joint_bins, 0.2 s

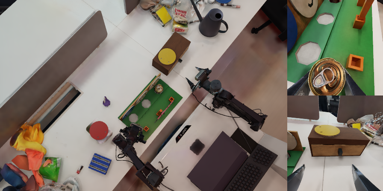R joints 5 1 2 -13 7 -5, 239 -310 118, 97 -7 -24, -4 -99 12, 88. L joints -4 92 37 -12 46 63, 280 161 27, 20 -74 -64, -97 -25 -1, 52. Camera 152 249 1498, 16 -18 -97, -76 -65 0

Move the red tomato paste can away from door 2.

128 128 128 128 128 128 255 128 128 128 129 128 128 50
